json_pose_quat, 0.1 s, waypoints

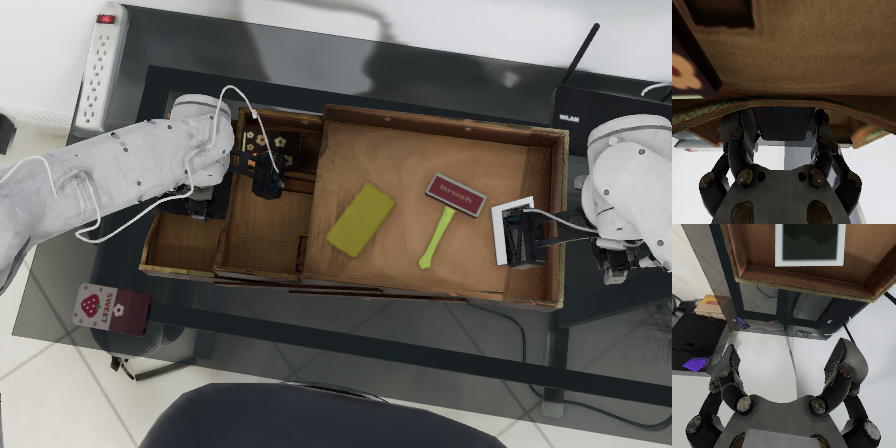R 429 -310 266, 6 -25 -97, 98 22 0, 120. L 458 251 47, -1 15 -99, -100 -8 -1, 76. Camera 191 -9 1068, 24 4 -97, 16 -99 0
{"right": {"position": [0.429, -0.310, 0.266], "rotation": [0.100, 0.620, 0.774, -0.079], "gripper": 0.120}, "left": {"position": [0.458, 0.251, 0.047], "rotation": [0.055, -0.733, 0.676, 0.055], "gripper": 0.076}}

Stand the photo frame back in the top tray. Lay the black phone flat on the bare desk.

{"right": {"rotation": [0.101, 0.623, 0.772, -0.079]}, "left": {"position": [0.460, 0.250, 0.054], "rotation": [0.065, -0.729, 0.678, 0.063], "gripper": 0.036}}
